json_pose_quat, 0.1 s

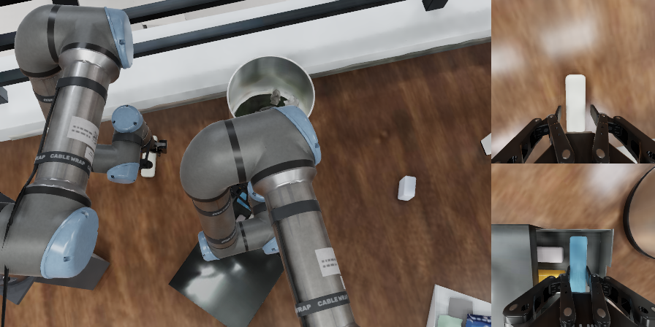R 397 -78 58, 0 0 -100, 100 -9 0, 34. L 390 315 26, 1 0 -100, -47 88 0, 64. Camera 121 -185 1597, 24 13 -96, 49 -87 0
{"right": {"position": [0.397, -0.078, 0.058], "rotation": [0.001, -0.737, -0.676, -0.001], "gripper": 0.034}, "left": {"position": [0.390, 0.315, 0.026], "rotation": [0.004, -0.240, 0.971, -0.001], "gripper": 0.064}}

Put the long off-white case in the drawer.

{"right": {"position": [0.395, -0.079, 0.035], "rotation": [0.001, -0.737, -0.676, 0.001], "gripper": 0.000}, "left": {"position": [0.388, 0.313, 0.018], "rotation": [0.002, -0.239, 0.971, -0.002]}}
